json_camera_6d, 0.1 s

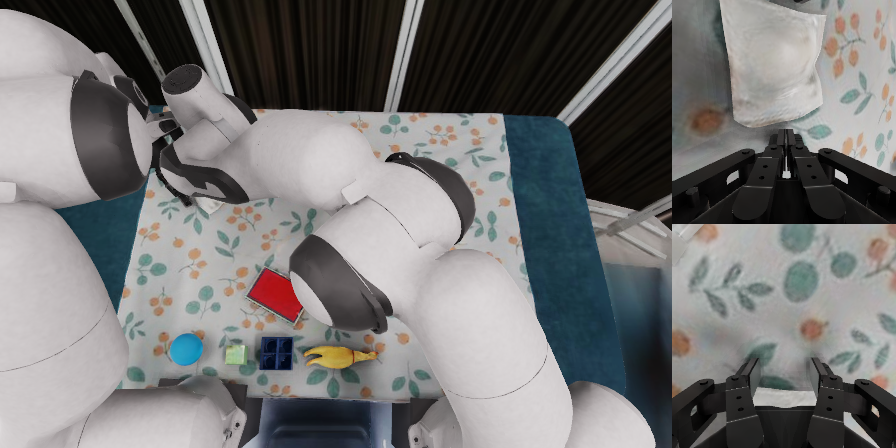R -242 -122 938, 3 35 94, 54 78 -31, 45. L -353 -59 907, 32 74 60, 44 44 -78, 1. Camera 851, 2 -36 -93
{"right": {"position": [-0.242, -0.122, 0.938], "rotation": [0.838, -0.518, 0.168, 0.544, 0.780, -0.308], "gripper": 0.045}, "left": {"position": [-0.353, -0.059, 0.907], "rotation": [0.838, -0.512, 0.186, 0.443, 0.443, -0.779], "gripper": 0.001}}

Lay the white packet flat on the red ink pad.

{"right": {"position": [-0.243, -0.122, 0.939], "rotation": [0.838, -0.518, 0.172, 0.545, 0.783, -0.300], "gripper": 0.045}, "left": {"position": [-0.354, -0.060, 0.911], "rotation": [0.839, -0.512, 0.184, 0.442, 0.443, -0.780], "gripper": 0.000}}
